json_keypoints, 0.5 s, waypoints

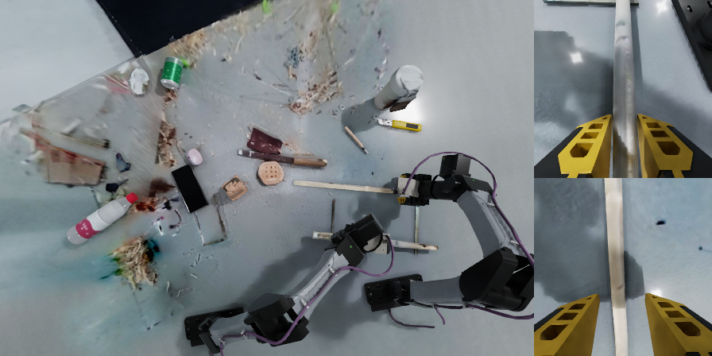R 329 -403 26, 13 29 -95, 96 -27 5, 52. L 187 -220 38, -20 -52 -83, -96 28 6, 26. Camera 352 83 913, 11 -3 -99, -17 -98 1
{"right": {"points": [313.6, -437.8, 139.9, 294.7, -393.0, 24.5, 363.5, -412.6, 27.8]}, "left": {"points": [211.4, -157.7, 137.4, 165.3, -213.7, 39.1, 209.1, -226.4, 36.4]}}

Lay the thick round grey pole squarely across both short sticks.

{"right": {"points": [313.9, -434.0, 126.6, 289.4, -384.7, 14.1, 358.9, -403.7, 13.7]}, "left": {"points": [216.9, -168.0, 119.5, 189.4, -233.0, 21.9, 208.7, -238.2, 22.0]}}
